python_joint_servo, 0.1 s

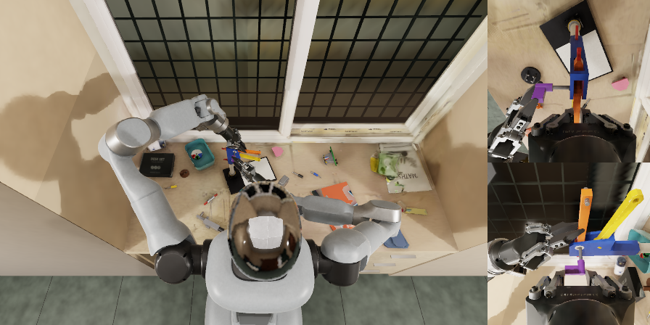R joints -23 46 -58 117 141 28 -12, 459 89 287, 69 72 1, 0 1 -100, 33. L joints 124 62 -64 -84 102 -3 -52, 512 42 281, -7 -51 -86, 99 -14 1, 11. Camera -151 26 1309, 50 2 -86, 0 -100 -2
right.servo_j([-0.404, 0.808, -1.013, 2.034, 2.466, 0.493, -0.215])
right.gripper.move(0.033)
left.servo_j([2.163, 1.084, -1.114, -1.461, 1.784, -0.052, -0.908])
left.gripper.move(0.011)

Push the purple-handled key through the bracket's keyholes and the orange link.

right.servo_j([-0.416, 0.811, -0.992, 2.027, 2.463, 0.483, -0.206])
right.gripper.move(0.000)
left.gripper.move(0.000)
